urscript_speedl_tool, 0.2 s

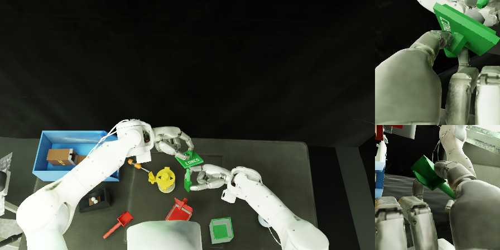R 20 1121 349, -84 -7 -54, 51 -43 -74, 26, tips -51 -78 195, -49 -112 195, -28 -80 96, -7 -84 89, 10 -90 78. L 15 1002 417, 69 52 -50, 24 49 84, 18, tips -41 81 192, -41 107 192, -26 77 97, -6 78 93, 13 85 83. Camera 1311, 1 88 47, 100 -1 0

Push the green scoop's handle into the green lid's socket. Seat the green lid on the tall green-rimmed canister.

speedl(in_tool([-0.012, 0.002, -0.007, 0.05, -0.08, 0.10]), a=5) # right
rq_move(222) # right
set_thumb([0.000, 0.000, 0.000]) # right
set_index([0.000, 0.000, 0.000]) # right
set_middle([0.000, 0.000, 0.000]) # right
set_ring([0.000, 0.000, 0.000]) # right
set_little([0.000, 0.000, 0.000]) # right
speedl(in_tool([0.000, 0.000, 0.000, 0.00, 0.00, 0.00]), a=5) # left
rq_move(253) # left
set_thumb([0.000, 0.000, 0.000]) # left
set_index([0.000, 0.000, 0.000]) # left
set_middle([0.000, 0.000, 0.000]) # left
set_ring([0.000, 0.000, 0.000]) # left
set_little([0.000, 0.000, 0.000]) # left
